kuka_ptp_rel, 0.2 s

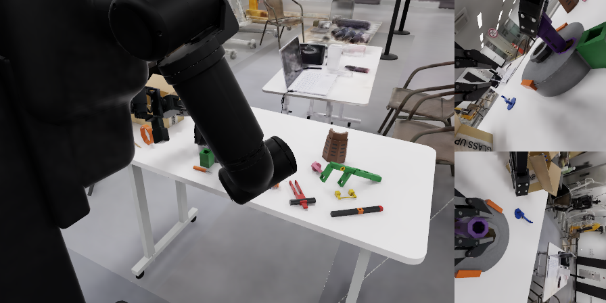R joints -17 -23 54 -101 -36 23 -28, 455 47 118, 78 44 -45, 49 -87 0, 32. L joints -60 52 -118 -109 -76 50 -31, 477 167 134, 88 -19 -43, -9 83 -55, 23. Camera -345 -555 631, 70 48 -52, 56 -83 -1

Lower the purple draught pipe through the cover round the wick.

R: PTP_REL {A1 0.11, A2 0.35, A3 0.31, A4 1.31, A5 0.52, A6 -1.05, A7 0.41}
R: GRIP(0.0)
L: GRIP(22.3)
